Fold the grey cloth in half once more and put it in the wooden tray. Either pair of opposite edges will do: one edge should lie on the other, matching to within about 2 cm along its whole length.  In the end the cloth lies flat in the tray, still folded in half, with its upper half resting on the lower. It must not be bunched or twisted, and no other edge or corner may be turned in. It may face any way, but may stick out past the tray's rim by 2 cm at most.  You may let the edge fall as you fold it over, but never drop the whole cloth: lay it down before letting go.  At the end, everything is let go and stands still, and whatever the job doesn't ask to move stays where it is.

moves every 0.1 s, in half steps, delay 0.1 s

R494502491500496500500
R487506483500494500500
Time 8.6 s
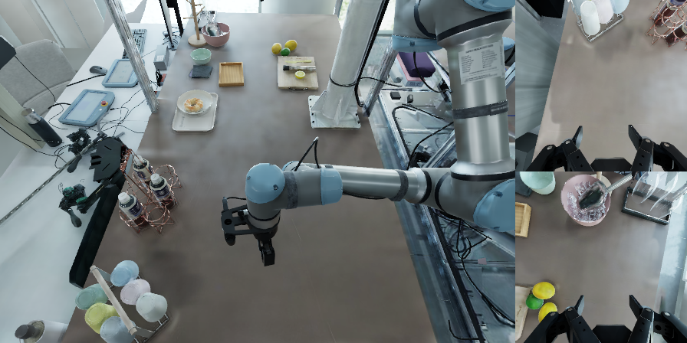C554 R510689736495599512482488598088 L507684311500600493479507597088

R470512458502484501500
R453518436503476502500
R428528404504464505493
R410536376506456506493
R392544351506446506490
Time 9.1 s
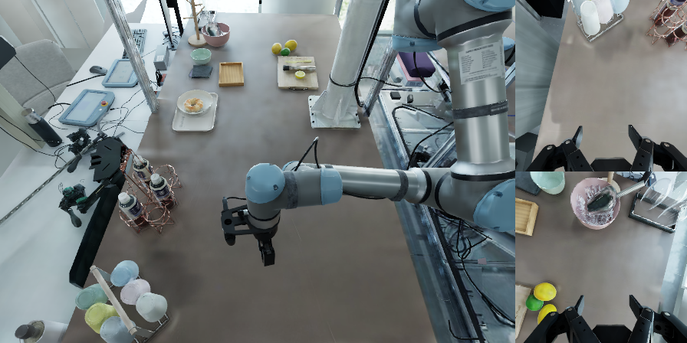C554 R505692730494599512473487595088 L507684311500600493479507597088

R383548336507442507490
R376552327507438507489
R372554322507436507493
R372554320507436507490
R371554317507434507492
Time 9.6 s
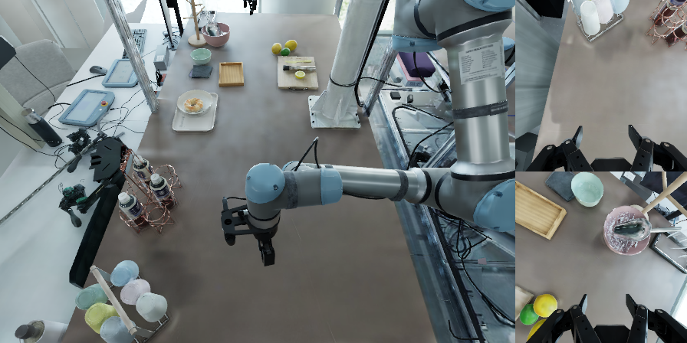C554 R487699706486598513447482583077 L507684311500600493479507597088

R371554317507434507490
R371554317507434507492
R371554317507434507490
R371556317507434507492
R371556317507434507489
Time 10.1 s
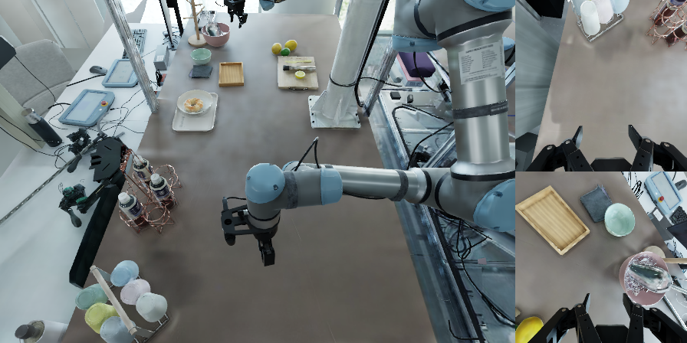C554 R466708676478597510421476556066 L507684311500600493479507597088

R371556317507434507492
R371556317507434507489
R371558317507434507492
R377566323507438507491
R381572330507442507493
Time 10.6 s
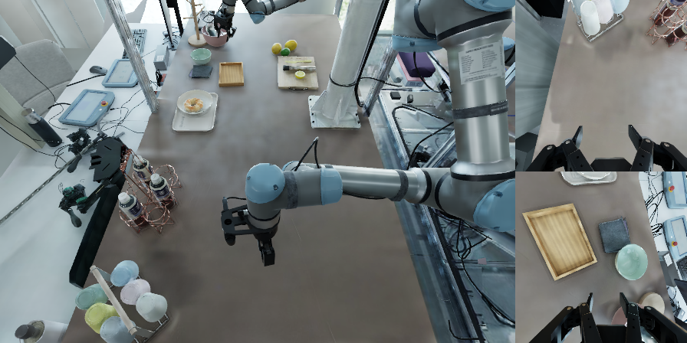C554 R448716652473596506408472529056 L507684311500600493479507597088

R392582344506458506495
R401588356502472504500
R415590375501484503500
R426590391500492500500
R444574416
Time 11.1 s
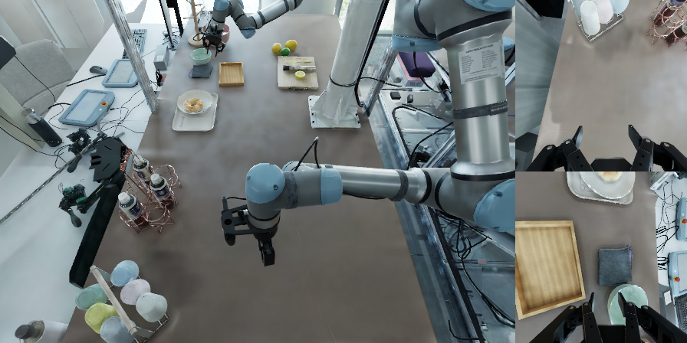C554 R432728630469595502405469509050 L507684311500600493479507597088

R457560436
R472540457
R484524473
R491512485
R496506491
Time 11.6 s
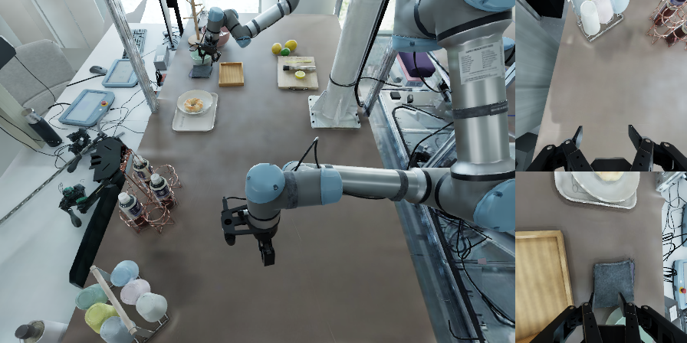C554 R426736621470595502405470508050 L507684311500600493479507597088

R499502494
R500500496
hold
hold
hold
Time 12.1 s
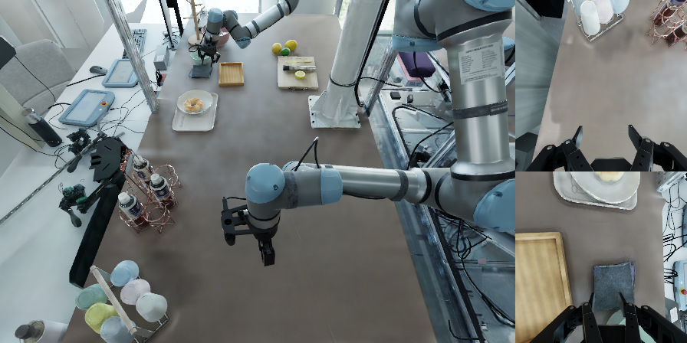C554 R425737620470595502405470508050 L507684311500600493479507597088

hold
R503510502501502503500
R505524503501506503500
R507544507502506501500
R509562508500506500500
R506566509
R504564505
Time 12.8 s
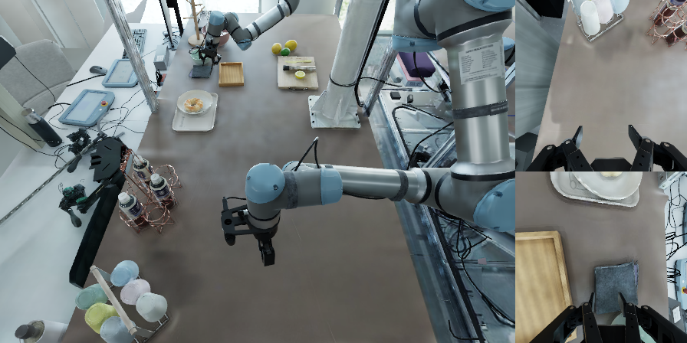C554 R426741620469595503405469509050 L507684311500600493479507597088

R502546501
R502530501
R500516500
R500508500
R499504502
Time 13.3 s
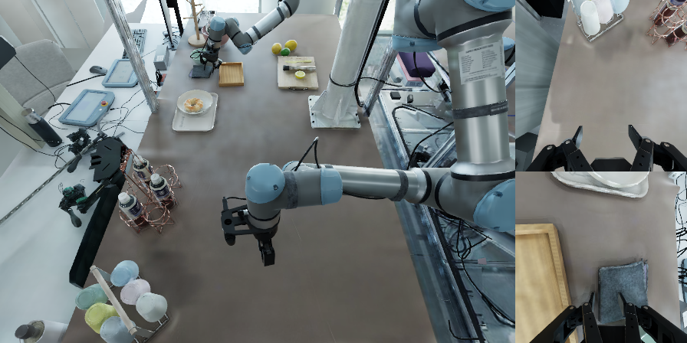C554 R426747620469595503405469510050 L507684311500600493479507597088

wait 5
R500502500
hold
R500504500
R500506500
R501508498
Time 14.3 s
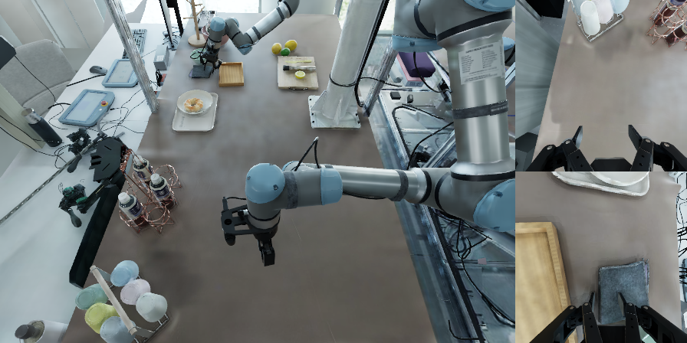C554 R426748621469595503405469510050 L507684311500600493479507597088

R501508498
R501508498
R501508498
R500500500
R500500500
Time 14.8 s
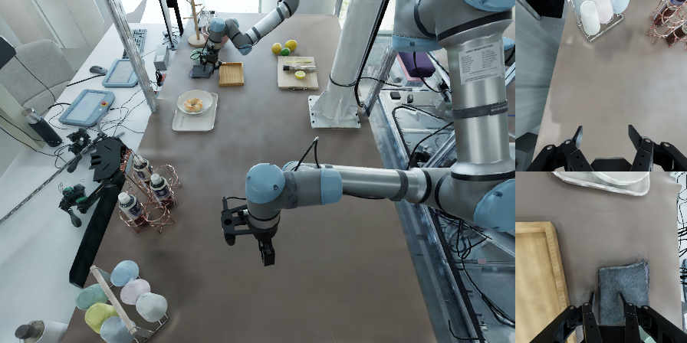C554 R426749620469595503406469510050 L507684311500600493479507597088

R502498501
R502496501
R502496501
R502496501500500500488
R501498503500500500488
R501500503500500500470
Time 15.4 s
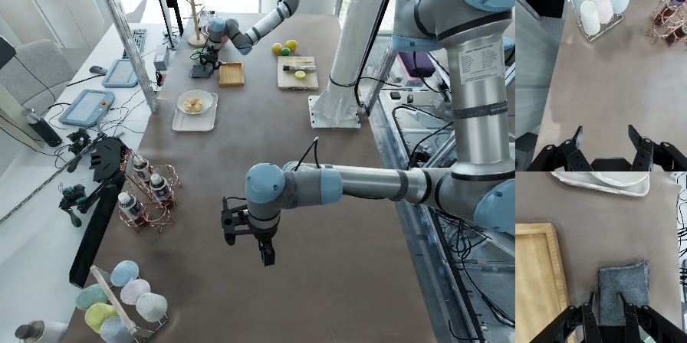C554 R426748620469595503405469510050 L507684311500600493479507597088

R500504504500500500470
R500504504500500500460
R501506503500500500462
R501506503500500500469
R501504503501500498480
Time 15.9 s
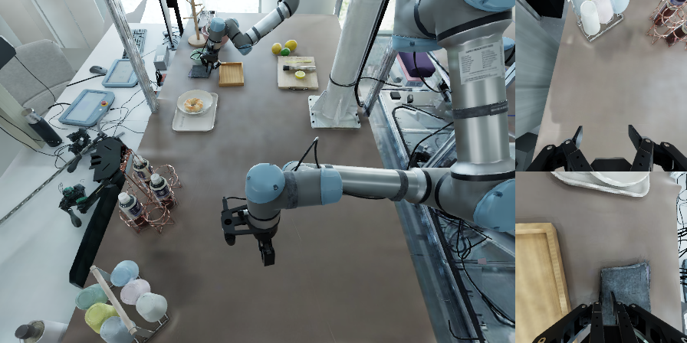C554 R426748620469595503406469510014 L507684311500600493479507597088

R501492503501500498486
R502482501501500498491
R503448499500502500491
R503416499500502500491
R512376500
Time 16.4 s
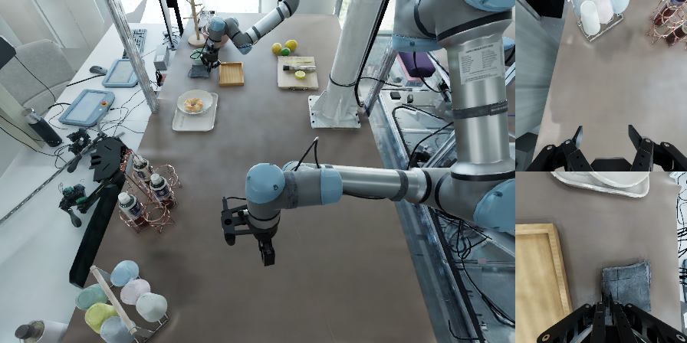C554 R426745620470595503405469510010 L507684311500600493479507597088

R522344499500500500491
R537342497500494500491
R550348495500490500491
R550380495500490500491
R544408497500492500491
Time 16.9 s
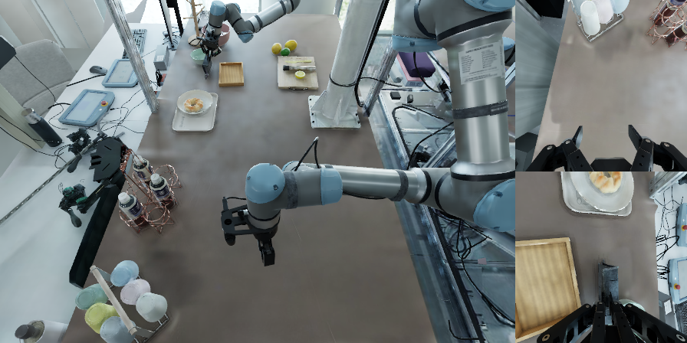C554 R430726620470595503405470509010 L507684311500600493479507597088

R530440497
R519464500
R510480499
R504490500
R502496501
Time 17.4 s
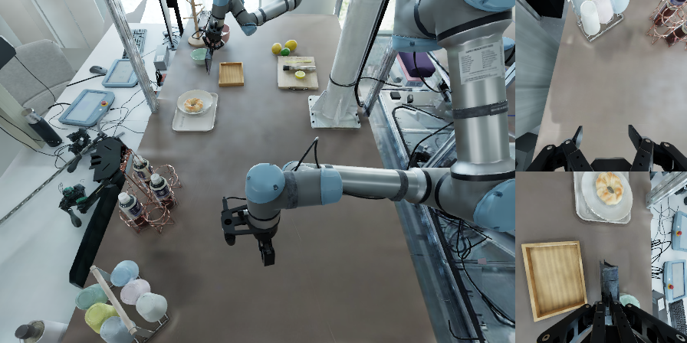C554 R435717619470595502405470506009 L507684311500600493479507597088

R500498500
hold
hold
hold
hold
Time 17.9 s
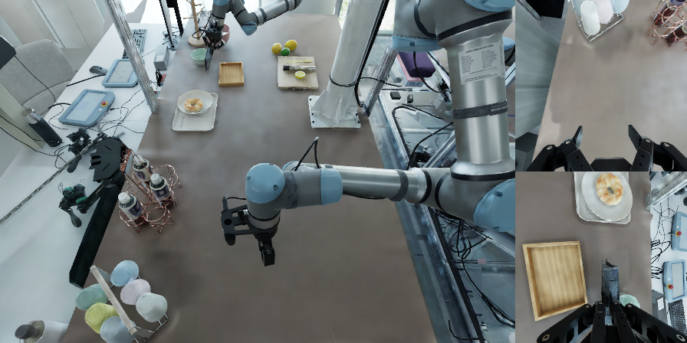C554 R435716619470595502405470506009 L507684311500600493479507597088

hold
R510500499499498502491
R521500496
R553498490499494502491
R582498482500490500491
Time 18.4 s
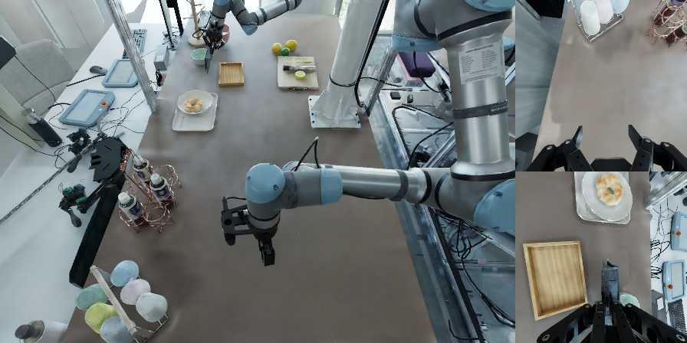C554 R436716620469595501405469506009 L507684311500600493479507597088

R627498473500486500491
R661498468502482501491
R690496469502482501491
R710496472500482500491
R721496481500486500491
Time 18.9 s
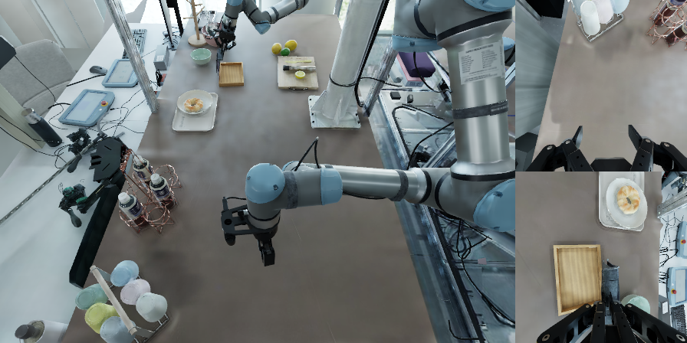C554 R458716616468595499405468498009 L507684311500600493479507597088

R724498490500492500491
R706500498
R687504502
R646516503
R609530502
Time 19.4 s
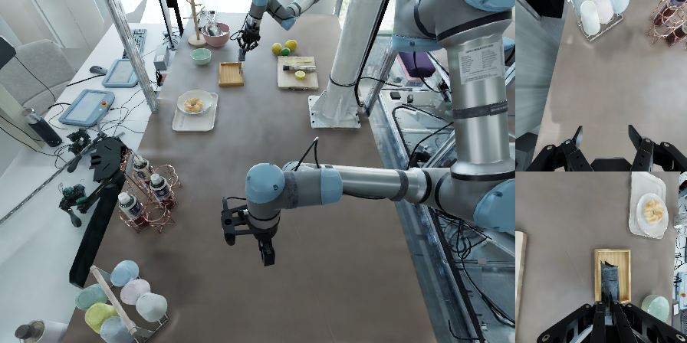C554 R486716615468595498405468495009 L507684311500600493479507597088

R561552500
R524570499
R483572497
R451570496
R424558493
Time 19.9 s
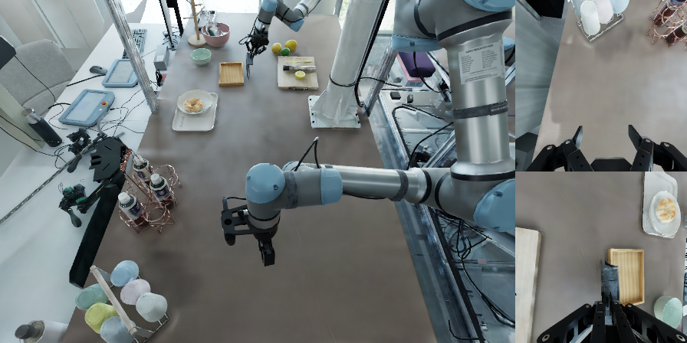C554 R494724615468595498405468495009 L507684311500600493479507597088

R404548492
R396548493
R394550493
R396552493
R396554493
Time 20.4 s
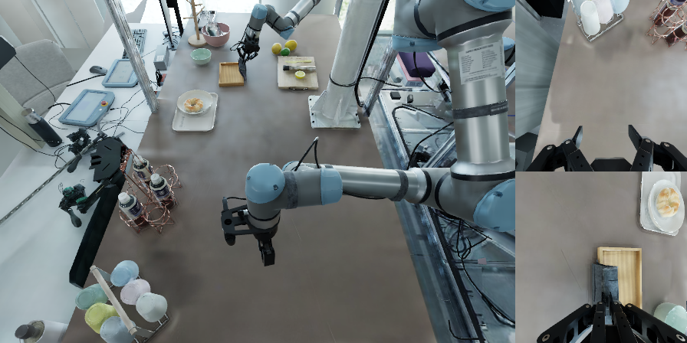C554 R481731614468595498405468495009 L507684311500600493479507597088

R396544493
R396536493
R395524491
R395516491
R408510493
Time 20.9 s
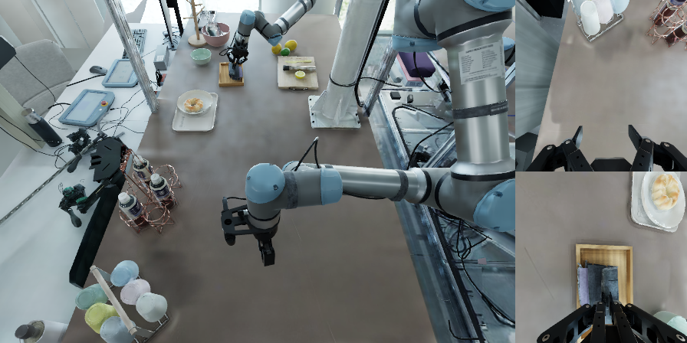C554 R465738614469595498405468495009 L507684311500600493479507597088

R424506493
R458502495
R489500498
R522500499
R542502500
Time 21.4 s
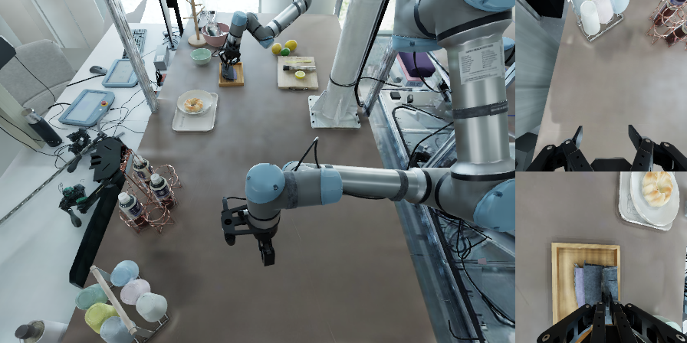C554 R456739613468595498405468495009 L507684311500600493479507597088

R554508500
R560516502
R556520501
R549522500
R536518499
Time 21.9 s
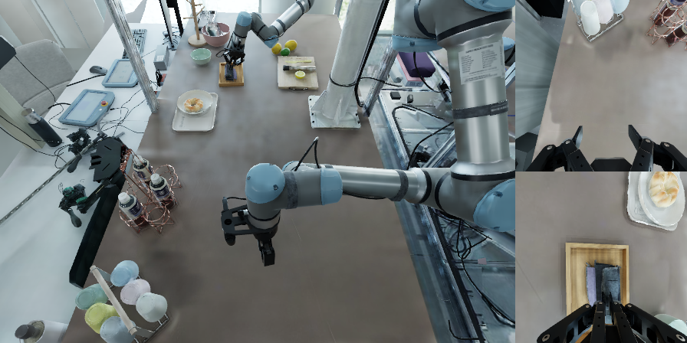C554 R463740614468595498405468495009 L507684311500600493479507597088

R524512499
R514508497
R509504496
R505502496
R505502496
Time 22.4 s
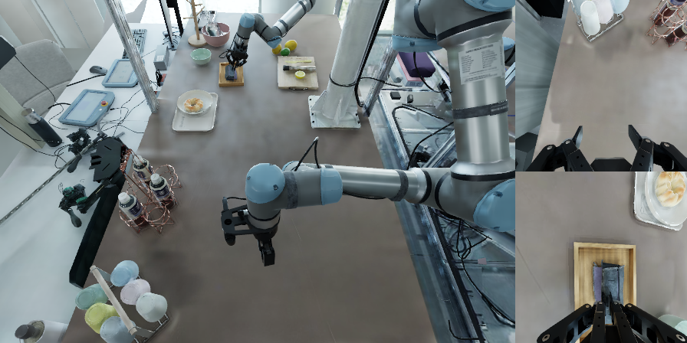C554 R466741614468595498405468495009 L507684311500600493479507597088

R504502498
hold
hold
hold
hold
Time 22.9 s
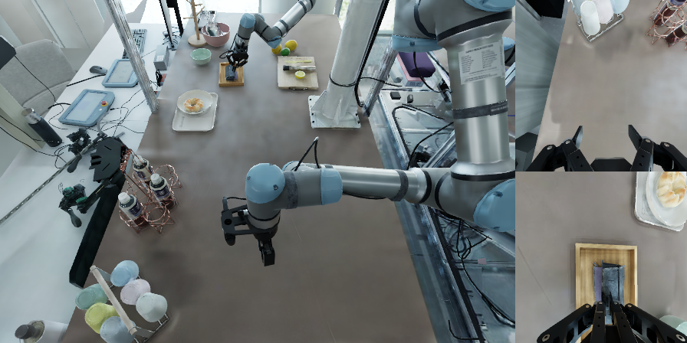C554 R467742614469595498405468495009 L507684311500600493479507597088

hold
hold
R498498499500500500521
R498498499500500500521
R498496499500500500521
R498496499500500500521
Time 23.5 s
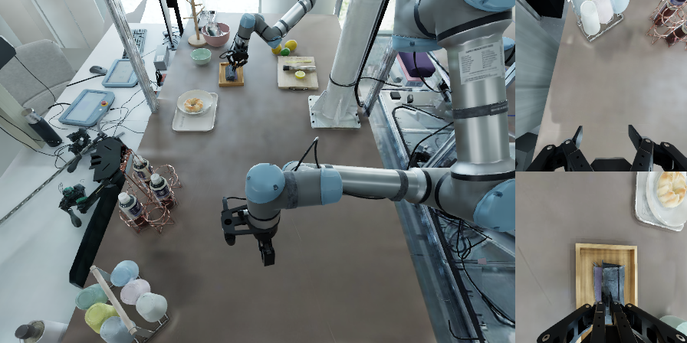C554 R467742613469595498405468495012 L507684311500600493479507597088

R498494499500500500520
R497492501500500500505
R497482501
R497472501
R502438501500500500515
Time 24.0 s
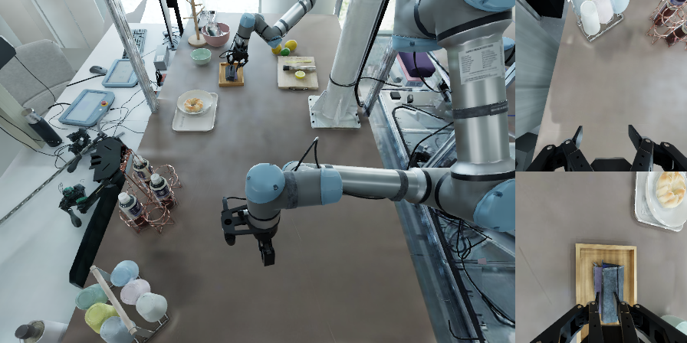C554 R467740613469595498405469495032 L507684311500600493479507597088

R506410501500500500514
R514386504500500500532
R523372505500500500532
R523388505500500500532
R521406504500500500524
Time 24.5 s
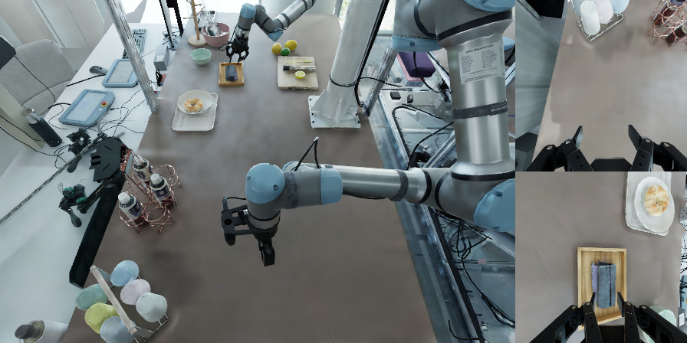C554 R468728613469595498405469495050 L507684311500600493479507597088

R515438502500500500518
R510462504500500500506
R505480503
R502490504
R501494503
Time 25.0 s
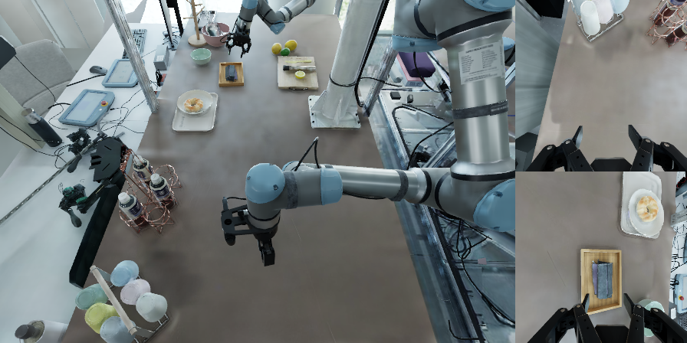C554 R470718613469595498405469495070 L507684311500600493479507597088

hold
hold
hold
hold
hold
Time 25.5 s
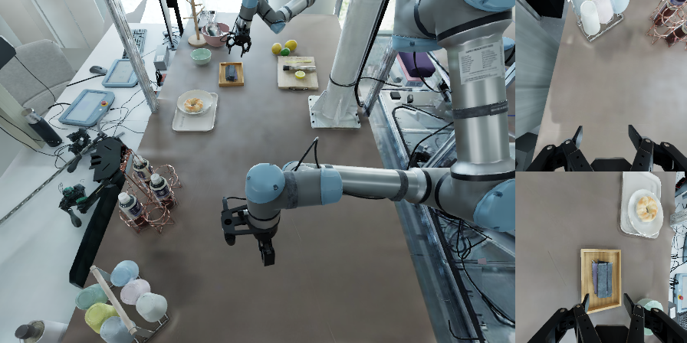C554 R470718614469595498405469495071 L507684311500600493479507597088

hold
hold
hold
hold
hold
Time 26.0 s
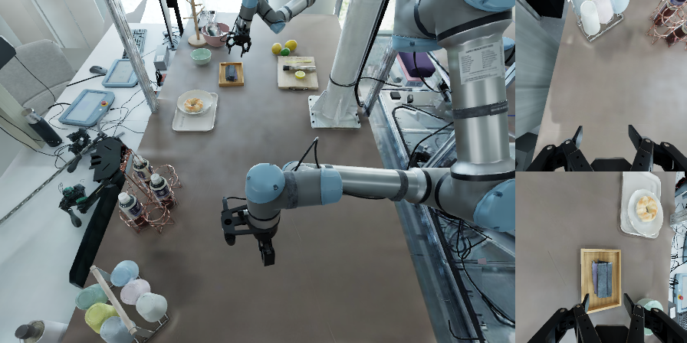C554 R470718614469595498405469495071 L507684311500600493479507597088

hold
hold
hold
hold
hold
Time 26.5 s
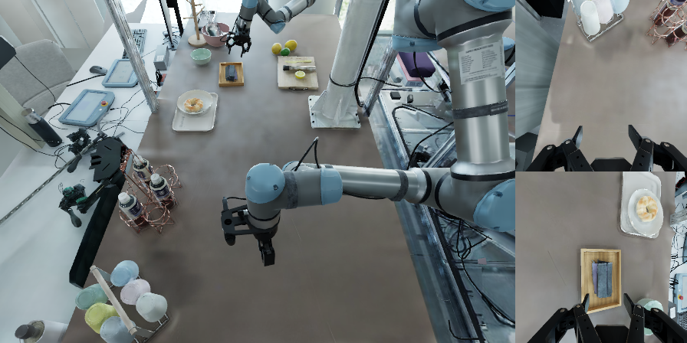C554 R470718614469595498405469495071 L507684311500600493479507597088

done
